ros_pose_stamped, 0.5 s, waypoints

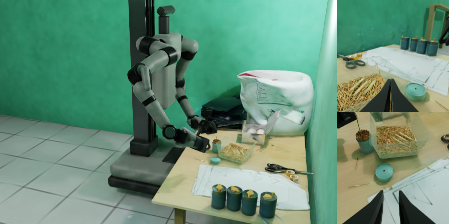R 362 -310 138, 34 79 -52, 92 -39 0, 19. L 354 -66 118, 67 -73 10, -74 -67 1, 1. Base. Camera 684 -1748 848, -32 88 -34, 94 34 0
right_pose: {position: {x: 0.3623, y: -0.3100, z: 0.1383}, orientation: {x: -0.728, y: -0.479, z: -0.410, w: 0.271}}
right_gripper: {position: 0.0191}
left_pose: {position: {x: 0.3535, y: -0.0656, z: 0.1177}, orientation: {x: 0.614, y: -0.267, z: 0.678, w: 0.303}}
left_gripper: {position: 0.0007}
base: {forward: 0.0000, left: 0.0000, turn_left: 0.000}

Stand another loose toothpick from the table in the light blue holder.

right_pose: {position: {x: 0.3623, y: -0.3101, z: 0.1382}, orientation: {x: -0.728, y: -0.479, z: -0.409, w: 0.270}}
right_gripper: {position: 0.0194}
left_pose: {position: {x: 0.3518, y: -0.0660, z: 0.0942}, orientation: {x: 0.616, y: -0.265, z: 0.677, w: 0.304}}
left_gripper: {position: 0.0000}
base: {forward: 0.0000, left: 0.0000, turn_left: 0.001}
